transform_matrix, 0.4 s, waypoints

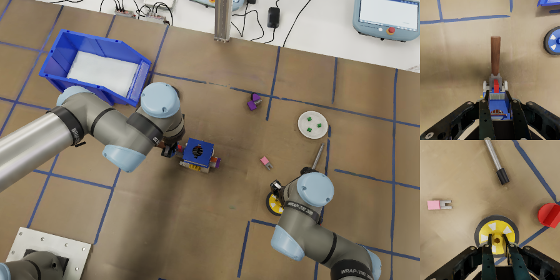R 387 -333 57, 0 0 -100, -64 -77 0, 22. L 480 34 160, 1 0 -100, 100 -6 1, 31. Camera 256 -122 972, 30 7 -95, 22 -98 0
right matrix: 0.769 -0.640 -0.001 0.387 -0.640 -0.769 0.001 -0.333 -0.001 0.000 -1.000 0.057; gripper: 0.022
left matrix: 0.064 0.998 0.006 0.480 0.998 -0.064 0.004 0.034 0.005 0.005 -1.000 0.160; gripper: 0.031

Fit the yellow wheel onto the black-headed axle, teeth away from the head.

right matrix: 0.768 -0.640 0.003 0.388 -0.640 -0.768 0.000 -0.334 0.002 -0.002 -1.000 0.088; gripper: 0.000
